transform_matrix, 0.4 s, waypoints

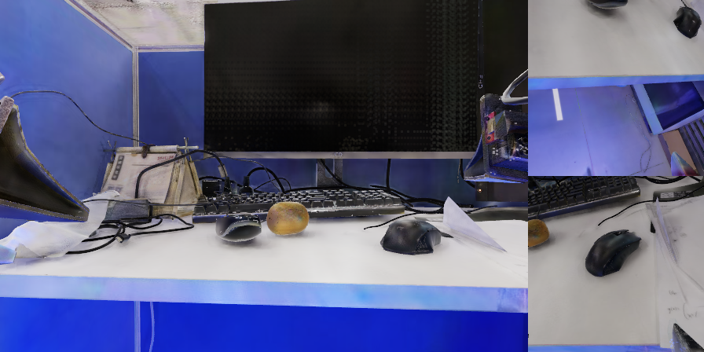R 254 -235 108, 94 5 -33, 0 -99 -14, 87. L 204 152 69, 71 -54 -45, -37 -83 42, 88. Camera -29 -10 120, 100 0 -4, 0 -100 1
right matrix: 0.329 -0.002 0.944 0.254 -0.136 -0.990 0.045 -0.235 0.935 -0.143 -0.326 0.108; gripper: 0.087
left matrix: 0.601 -0.373 0.707 0.204 0.125 -0.830 -0.544 0.152 0.789 0.416 -0.452 0.069; gripper: 0.088

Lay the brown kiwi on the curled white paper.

right matrix: 0.368 -0.360 0.857 0.344 -0.525 -0.841 -0.128 -0.155 0.767 -0.403 -0.499 0.114
